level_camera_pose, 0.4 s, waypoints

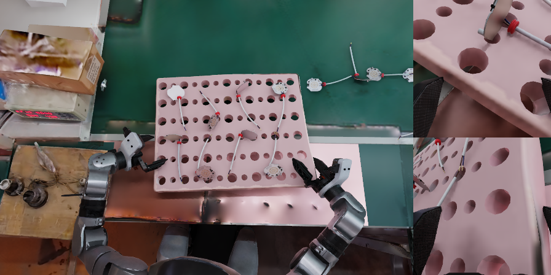R 252 781 139, -44 40 81, 79 59 14, 82. L -171 790 179, 74 54 39, 54 -16 -82, 82. Camera 861, -3 97 26, 100 3 0
R563695285456540581579559514082 L457698295574554539554484418082

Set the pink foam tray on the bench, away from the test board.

R567693272451535580573567516082 L471695279582547532543485411082
